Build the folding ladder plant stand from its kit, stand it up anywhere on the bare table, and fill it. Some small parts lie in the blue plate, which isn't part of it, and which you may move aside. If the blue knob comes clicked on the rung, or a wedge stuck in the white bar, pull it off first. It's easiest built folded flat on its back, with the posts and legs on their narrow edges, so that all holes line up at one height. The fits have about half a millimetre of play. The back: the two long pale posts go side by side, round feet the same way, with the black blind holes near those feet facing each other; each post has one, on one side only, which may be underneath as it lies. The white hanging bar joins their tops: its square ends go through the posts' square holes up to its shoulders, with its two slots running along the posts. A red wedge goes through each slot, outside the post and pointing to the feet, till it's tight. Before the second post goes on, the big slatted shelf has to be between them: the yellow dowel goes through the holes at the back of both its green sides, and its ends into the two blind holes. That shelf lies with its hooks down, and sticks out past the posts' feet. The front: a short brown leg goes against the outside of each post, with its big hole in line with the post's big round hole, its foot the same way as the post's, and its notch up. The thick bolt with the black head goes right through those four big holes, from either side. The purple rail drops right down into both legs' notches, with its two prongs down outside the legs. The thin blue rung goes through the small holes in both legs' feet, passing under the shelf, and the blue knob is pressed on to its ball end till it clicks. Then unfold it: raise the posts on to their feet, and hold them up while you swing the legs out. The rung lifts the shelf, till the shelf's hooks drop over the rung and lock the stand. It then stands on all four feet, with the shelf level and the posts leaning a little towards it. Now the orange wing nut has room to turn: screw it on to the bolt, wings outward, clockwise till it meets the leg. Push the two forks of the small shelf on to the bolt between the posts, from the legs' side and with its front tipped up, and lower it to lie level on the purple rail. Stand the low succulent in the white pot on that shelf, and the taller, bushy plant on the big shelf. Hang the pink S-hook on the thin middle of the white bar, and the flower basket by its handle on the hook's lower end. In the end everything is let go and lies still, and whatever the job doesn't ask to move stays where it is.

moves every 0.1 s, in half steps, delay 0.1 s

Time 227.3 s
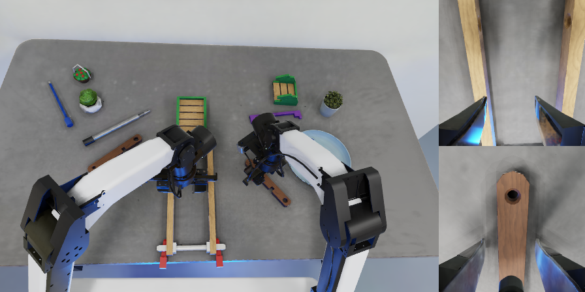C561 R549707340500600501575499566045 L496692322504600497600496500045

R503500500500500500460 L487492518509498505500
R501500498500500500469 L487492518510498503500
R503500500500500500477 L487492518509496505500
R503500500500500500477 L486490520509496505500
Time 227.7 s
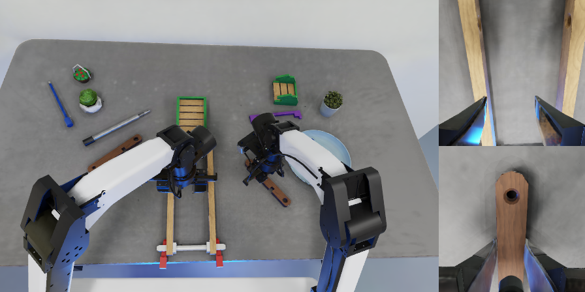C561 R550707340500600501575499566024 L496692322503600497600497500045

R501500498500500500477 L488490521510498503500
R501484498 L488490521510498503500
R501468498 L487490518509498505500
R501452498 L487490518509498505500
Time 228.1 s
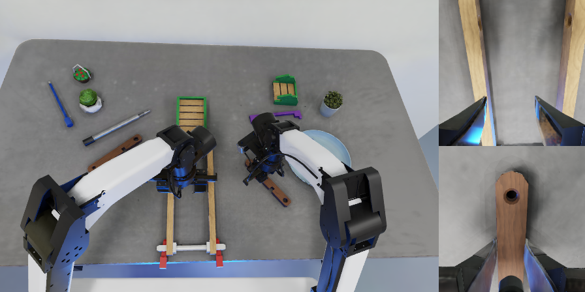C561 R550706341500600501575499566024 L496692322503600497600497500045

R503444497 L488490521510496503500
R503462497 L488490521510496503500
R503484497 L489490519509498505500
R503496497 L487490518509498505500
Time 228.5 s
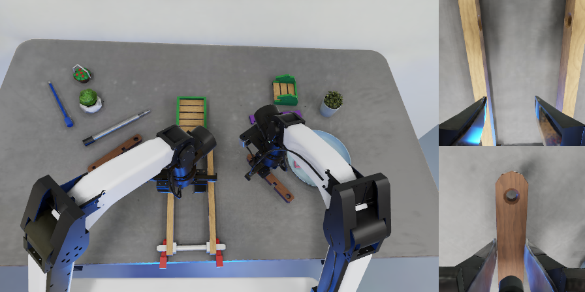C561 R550698341500600501575499566024 L496692322503600497600497500045

R501496498 L487490518510498503500
R501496498 L489490519510498503500
R501496498 L486490520509498505500
R501496498 L488490521509498505500
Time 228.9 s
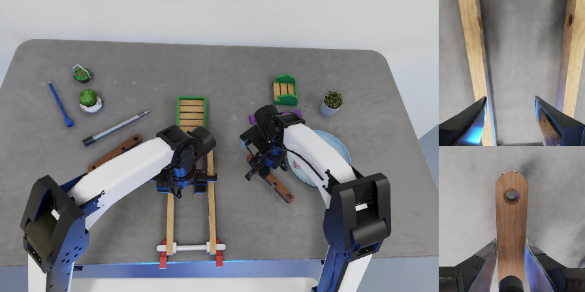C561 R550698341500600501575499566024 L495692322503600497600497500045

R501496498 L488490521510498503500
R501496498 L488492521510496503500
R501496498 L487490518509496505500
R501496498 L487490518509498505500
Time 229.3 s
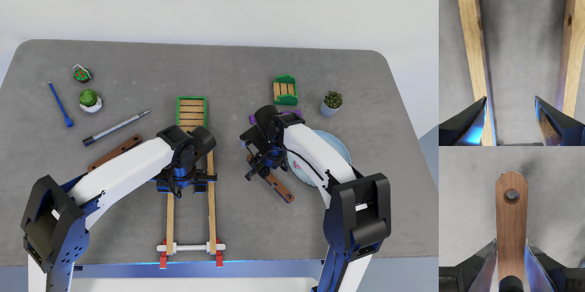C561 R550698341500600501575499566024 L496692322503600497600497500045

L487490518509498505500
L488490521510498503500
L488490521510496503500
L489490519510496503500
L487490518509498505500
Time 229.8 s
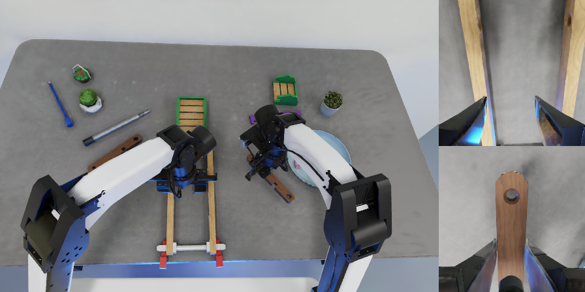C561 R550698340500600501575499566024 L496692322504600497600496500045

R487492500501504506490 L464484515512498505500
R474484499501506511490 L444476511515498504500
R457476498502510520490 L426466511516498506500
R449472499502512525490 L417464512517500504500
R449472499502512525490 L419466510516502506500
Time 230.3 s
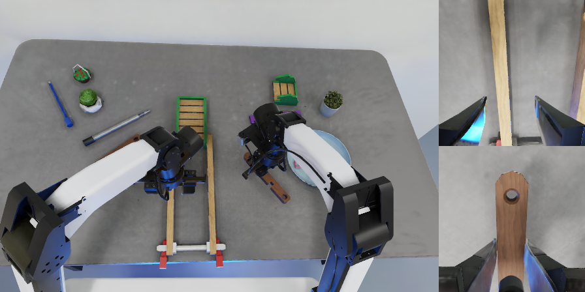C561 R546695340494600502577504564024 L487689320504600499600496501045

R443470499504514527490 L419466510517502504500
R438466500504516529490 L418466507518502507500
R442470501504514527490 L424468510516500506500
R439468501504516529490 L437472510515500507500
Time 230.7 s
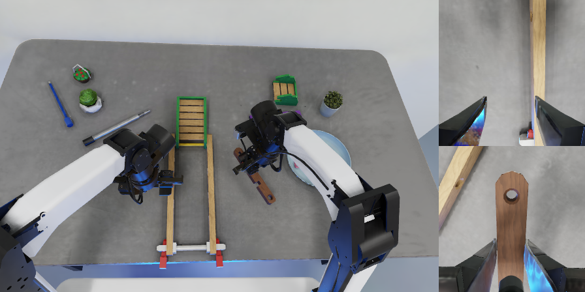C561 R536689340479598505580514558024 L474684318504600504600496499045

R432464500505516535490 L443476509513500506500
R446470502504512527490 L458482509510500506500
R443468502504514527490 L473488514510498506500
R436464501503516531490 L483492514508498506500
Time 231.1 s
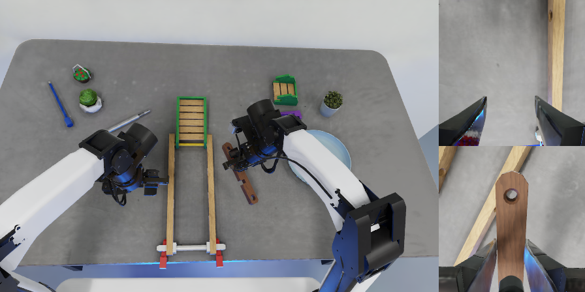C561 R527684339464593510582526552024 L468682318505600506600496498045

R445468503504512527490 L484490516510498506500
R444466505504512529490 L484490516510498506500
R438462503504516532490 L484488516510498506500
R446466502504512527490 L484490516509498505500
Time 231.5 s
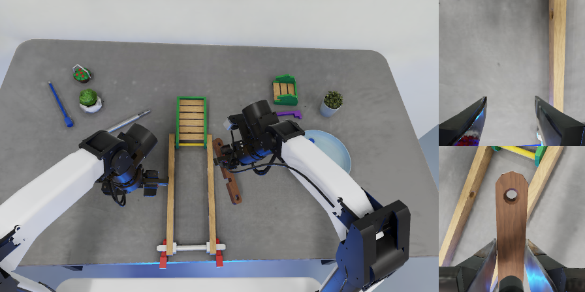C561 R517679339451586515581538545024 L468682317504600506600496497045

R442462504505512528490 L484490516509496505500
R436462504506516531490 L484490516509496505500
R445466503504512527490 L486490514509496505500
R448462506504512527490 L486490514509498505500
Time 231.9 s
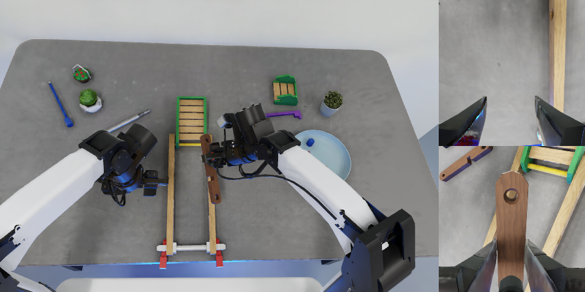C561 R507673338440577521577549540024 L468682317504600506600496497045

R446462505504514529490 L487490515509498505500
R448462503505512528490 L493486515513496500490
R458466507505508522490 L498484514518496494490
R478480508503506513490 L511478515526498485494
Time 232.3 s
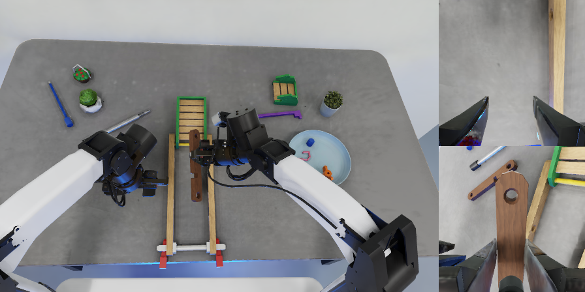C561 R499668338432568527573559535024 L468682317505600508600495497039

R487488503502502507490 L521476515528498479500
R495492503 L527472517532498474500
R495492503 L529470519533496470500
R495492503 L530468520534496469500
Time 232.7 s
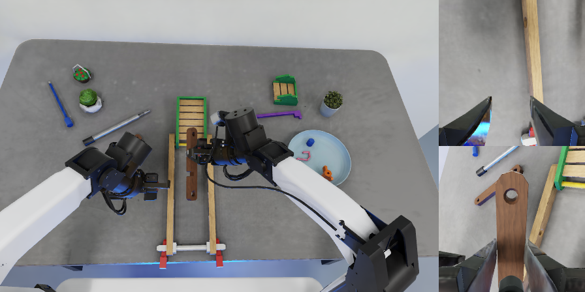C561 R498667339430566528571561534024 L473680317520596519598480494036

R495492503 L530468520534496469500
R493492505 L530468520534494469500
R493492505 L532464521534494469500
R496494505 L532462521534494469500
